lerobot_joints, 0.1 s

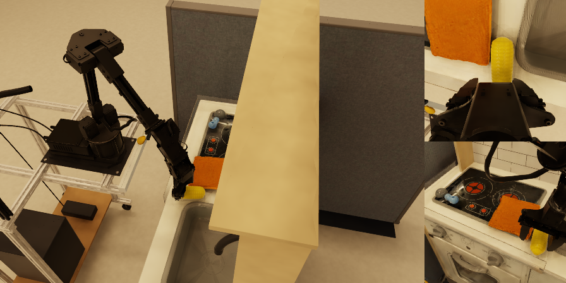R joints -30 12 27 12 60 -46, 237 -110 45, -7 21 -97, 14 -96 -22, 48. Camera 399 -572 753, -11 65 -75, 98 18 1
{"j1.pos": -30.0, "j2.pos": 11.7, "j3.pos": 27.5, "j4.pos": 11.8, "j5.pos": 59.8, "j6.pos": -45.8, "grip.pos": 86}

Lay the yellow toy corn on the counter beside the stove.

{"j1.pos": -29.0, "j2.pos": 4.0, "j3.pos": 25.4, "j4.pos": 10.9, "j5.pos": 66.8, "j6.pos": -43.7, "grip.pos": 99}
